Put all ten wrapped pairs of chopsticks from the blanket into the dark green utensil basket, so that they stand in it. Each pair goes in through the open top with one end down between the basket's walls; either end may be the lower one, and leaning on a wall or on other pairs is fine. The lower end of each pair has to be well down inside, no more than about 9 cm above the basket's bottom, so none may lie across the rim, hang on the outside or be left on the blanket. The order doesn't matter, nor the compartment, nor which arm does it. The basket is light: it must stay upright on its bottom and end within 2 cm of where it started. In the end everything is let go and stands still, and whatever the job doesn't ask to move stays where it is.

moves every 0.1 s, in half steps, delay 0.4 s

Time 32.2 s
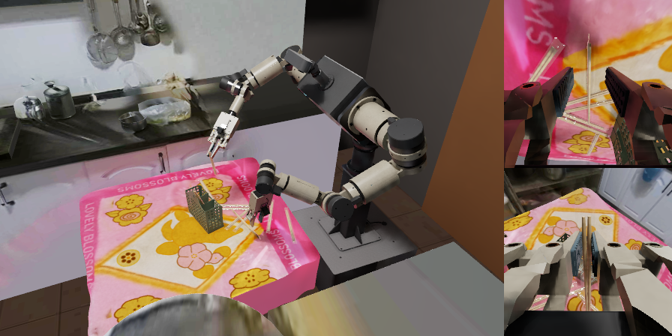C535 R452711572454558432413486547010e491692684 L502768534488598517418500443035e567714499

R485500495496506501500
hold
hold
hold
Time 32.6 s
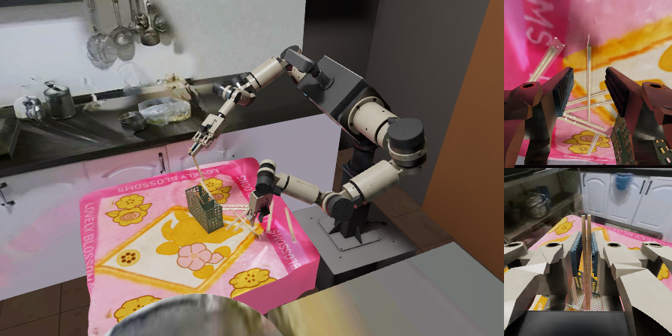C535 R437705566445546431423503564010e493693679 L502768534488598517418500443035e567714499

R500514500 L497516503500500500495
R499528502 L494530506500500500495
R502560505 L494542511
R506584506 L492552512
R510592508 L494548511
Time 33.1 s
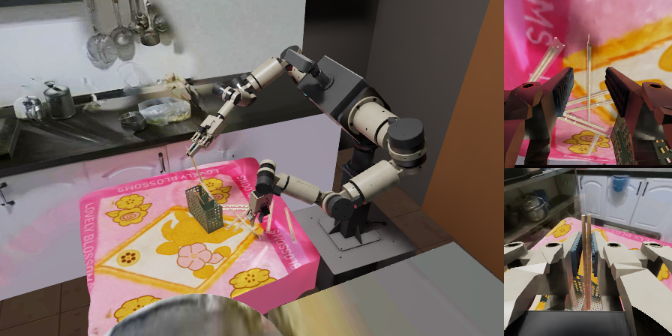C535 R435706565443545431425504566010e494694679 L502769534488598517418500443035e567714499

R511592506 L497540508
R507574505 L498528506
R505558504 L499518504
R503540503 L499510502501500498475
